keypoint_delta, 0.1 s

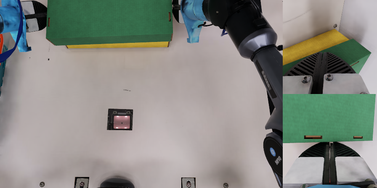R 89 560 394, -25 79 57, -7 -60 80, 0. L -267 588 390, 39 71 59, -9 -61 79, 0. Camera 834, -1 96 27, 100 1 0

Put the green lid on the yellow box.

R500493509494494505494493504 L516493511503496502502497502
